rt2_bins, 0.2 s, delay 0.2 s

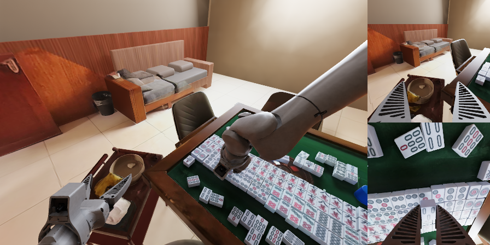R 456 -181 49, 39 -19 -90, 69 71 15, 35. L 342 269 141, 93 2 -37, 2 -100 -2, 119. Base. Camera 49 25 583, 81 0 -59, 0 -100 0

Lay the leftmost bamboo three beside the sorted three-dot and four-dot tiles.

0 114 136 126 128 128 133 194 128 128 128 128 128 128 3 128 128 128
